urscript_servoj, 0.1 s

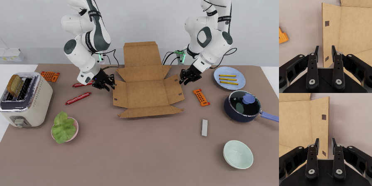R joints 6 -6 10 -140 34 133 -12, 438 -187 85, -4 40 -91, 10 -91 -41, 32. L joints -11 -21 -7 -154 -37 136 6, 388 240 84, 4 -40 -91, 10 -91 40, 32. Camera 1052 -32 900, -58 1 -81, 0 100 2
servoj([0.1048, -0.1131, 0.1801, -2.4403, 0.5984, 2.3210, -0.2109]) # right
rq_move(163) # right
servoj([-0.1969, -0.3633, -0.1192, -2.6911, -0.6543, 2.3697, 0.1056]) # left
rq_move(160) # left

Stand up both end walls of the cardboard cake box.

servoj([0.1163, -0.0752, 0.1952, -2.4530, 0.6240, 2.3756, -0.2244]) # right
servoj([-0.2164, -0.3116, -0.1335, -2.6956, -0.6964, 2.4277, 0.1284]) # left
rq_move(161) # left
